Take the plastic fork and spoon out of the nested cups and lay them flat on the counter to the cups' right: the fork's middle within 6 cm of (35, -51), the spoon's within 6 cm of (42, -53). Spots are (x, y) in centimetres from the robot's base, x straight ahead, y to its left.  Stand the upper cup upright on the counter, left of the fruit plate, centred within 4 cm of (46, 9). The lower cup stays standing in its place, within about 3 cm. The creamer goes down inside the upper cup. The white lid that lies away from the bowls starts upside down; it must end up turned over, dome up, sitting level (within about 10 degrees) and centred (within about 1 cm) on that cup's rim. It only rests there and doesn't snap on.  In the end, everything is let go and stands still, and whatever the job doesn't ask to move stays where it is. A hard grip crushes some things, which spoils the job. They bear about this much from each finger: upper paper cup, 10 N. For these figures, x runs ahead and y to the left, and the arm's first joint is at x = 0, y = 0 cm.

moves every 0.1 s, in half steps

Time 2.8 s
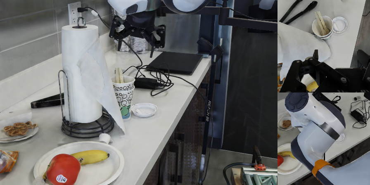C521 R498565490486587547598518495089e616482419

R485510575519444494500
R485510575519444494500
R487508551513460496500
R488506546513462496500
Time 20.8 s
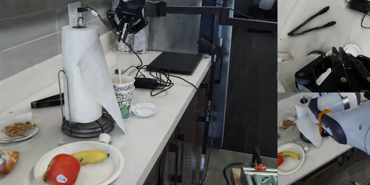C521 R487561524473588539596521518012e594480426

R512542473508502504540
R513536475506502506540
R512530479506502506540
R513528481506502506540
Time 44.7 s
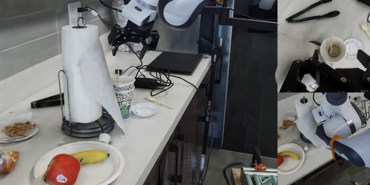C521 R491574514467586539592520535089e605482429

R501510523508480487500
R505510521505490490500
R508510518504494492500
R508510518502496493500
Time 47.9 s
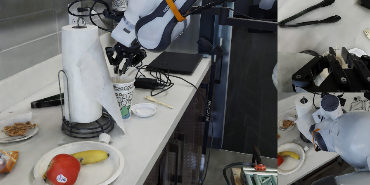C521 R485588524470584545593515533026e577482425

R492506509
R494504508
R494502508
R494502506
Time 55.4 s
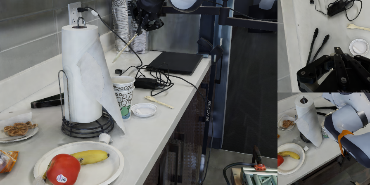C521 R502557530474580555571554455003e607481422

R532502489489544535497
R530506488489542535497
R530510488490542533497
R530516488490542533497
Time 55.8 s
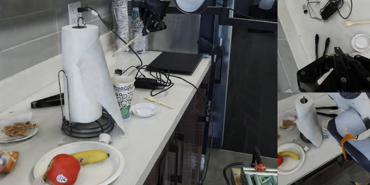C521 R506557530475579556550560437003e609481420

R528520490490544533497
R527524491489544535497
R527528491489544535497
R525534492490542533497
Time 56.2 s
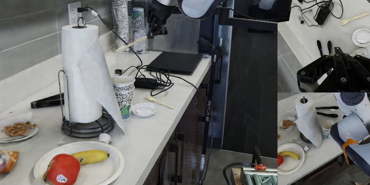C521 R511561531477579557524562425003e609480418

R525540494490542533497
R521544495490544533497
R520550497489544531497
R518552498489544531497
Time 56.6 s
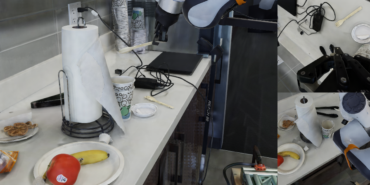C521 R515566531479579558496559419003e607480416

R518552498489544531497
R518552498490544533497
R518550498490544533497
R520550497489544531497
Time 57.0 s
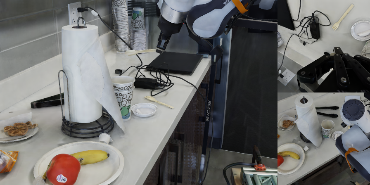C521 R519573532481579558468551420003e603480416

R520550497489544531497
R515554501489542531497
R512560504491538530497
R503574514491530524497
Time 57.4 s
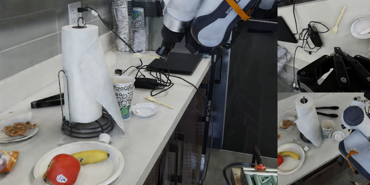C521 R522580533483579558445542428003e598479418

R492586522494522519497
R486574522496514514497
R476574529497508509497
R468576538498504507497
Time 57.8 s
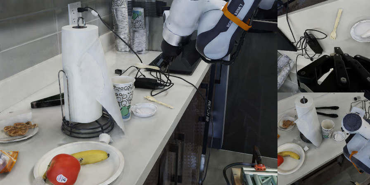C521 R522591535484580558437537432003e591480424

R464582544
R468566536
R468572538
R468574538
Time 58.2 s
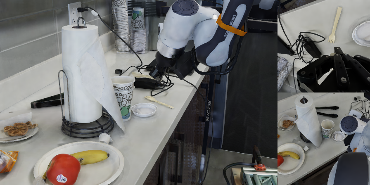C521 R518602540484580558436536432003e579484434

R469578540
R473568534
R472564529
R473556520
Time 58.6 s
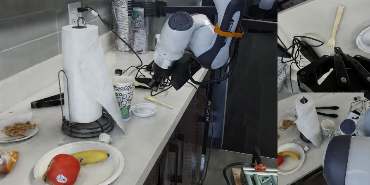C521 R516612545484580558436536433003e571489442

R475550515
R478544510
R481538506
R487530504
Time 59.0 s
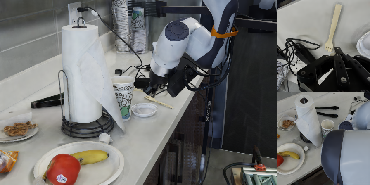C521 R513618547484579559436537433003e566493447

R492526503
R494522502
R494522502
R494520502
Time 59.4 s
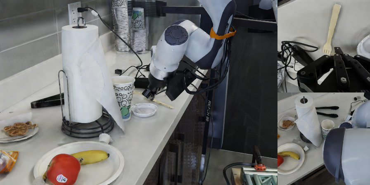C521 R512621547483580558436536432003e565495450

R496516499
R497512499
R499506498
R501504497
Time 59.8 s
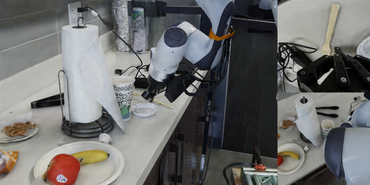C521 R512623548483580558436535432003e565496451

hold
R501502497
hold
hold
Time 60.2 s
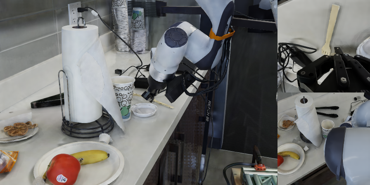C521 R512623548483580558436535432003e565496451

hold
R501500497500500500514
R502500499500500500509
R502500499500500500508
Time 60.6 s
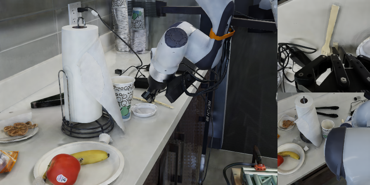C521 R512623547482580558436535432013e565496451

hold
hold
hold
hold
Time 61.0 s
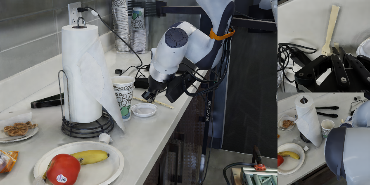C521 R512623547482580558436535432013e565496451

hold
hold
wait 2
R509458490
R518418479
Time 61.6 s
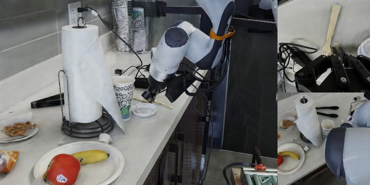C521 R512622548483580558435535432013e565495450

R523388467500496500500
R522402459
R526402447496494501500
R526432451494494502500
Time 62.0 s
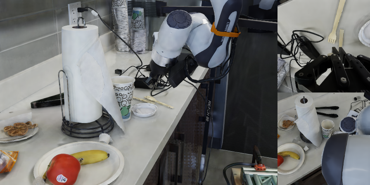C521 R513608547482579558436535432013e571489442

R518440446491490503540e575456441
R516452448492488503540
R509454446491486503540
R514454447491484503540
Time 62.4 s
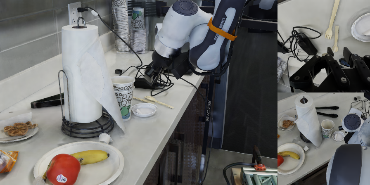C521 R513601542477581554438531428039e578485436

R506456456493484504540
R507460458495484504534
R511468458494484502525
R518480460495484504516
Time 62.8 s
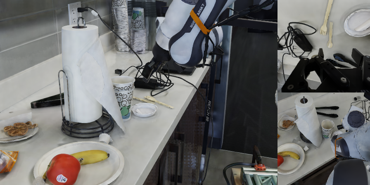C521 R512597538472582550441527423074e581482430

R518474454493480504507
R510476448489478506500
R500462430485470511500e571484455
R490446415480462515500
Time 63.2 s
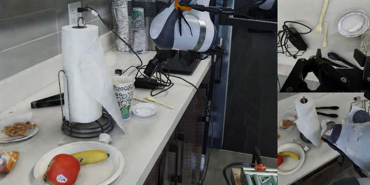C521 R512594532466584543448521417078e585481425

R485434406477458520500
R486428401476456523500
R487428403477456525500
R484430402477456527500
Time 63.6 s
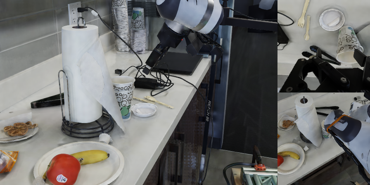C521 R509585520453585524465507406078e598480420

R488450428484468522500
R493470454492480515500
R498488475497490509500
R499500485498494507500
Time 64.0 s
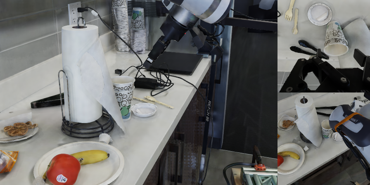C521 R507580514447583515474501403078e606480418

R499504490500496506500
R500502494500498506500
R501500496
R502496499
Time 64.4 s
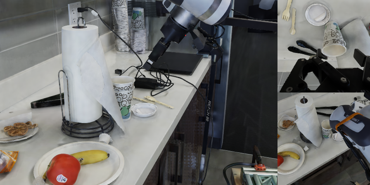C521 R507580512446583513476499403078e606480418

R503494501
R501496502
hold
hold
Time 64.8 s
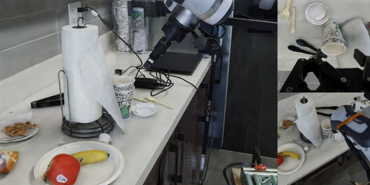C521 R508580512444582514476499403078e608480418

hold
hold
hold
hold
R484526501
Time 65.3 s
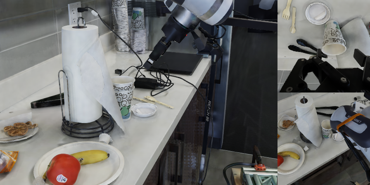C521 R507580512444582514475500403078e607480419

R469552502
R457576504
R452592508
R451592512502500493500
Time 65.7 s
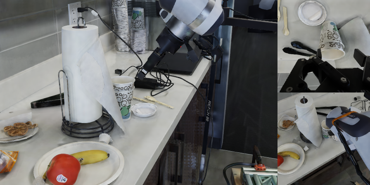C521 R502589510442580513475497403078e601480423

R452580520504500492500
R460556526504500492500
R460532532504498494500
R458516533504498494500
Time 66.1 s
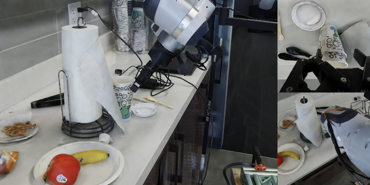C521 R497598510444582513475498403078e589480425

R465504529
R463500523
R464500518
R465500516
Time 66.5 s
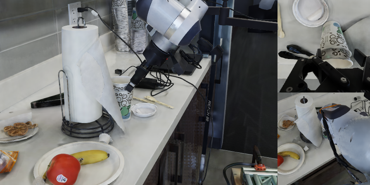C521 R493598513445582515475501403078e582481425

R471500514
R472502511
R470502512
R468502511
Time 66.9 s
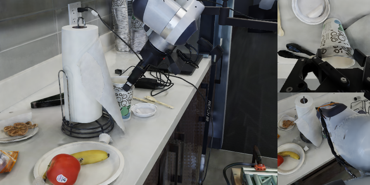C521 R491598513445582515475501403078e580482425

R466502511
R470502510
R475502508
R481502506
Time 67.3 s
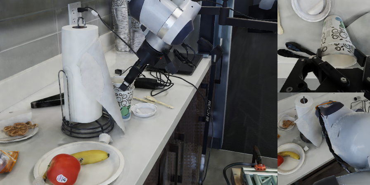C521 R489598514445582515475501403078e577482425

R484502503
R484500503
R487500504
R491502505
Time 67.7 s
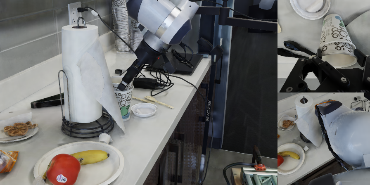C521 R487598514445582514476500403078e576482425

R497502503
hold
hold
R504502499
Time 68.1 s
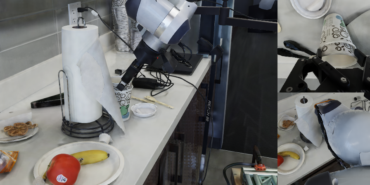C521 R487598515445582514476500403078e575483425

hold
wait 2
R499490498
R499482498
R497452499
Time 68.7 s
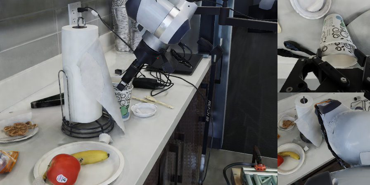C521 R487598515445583514476500403078e576483425

R497424499
R499390498
R503368495
R506356492500500506500
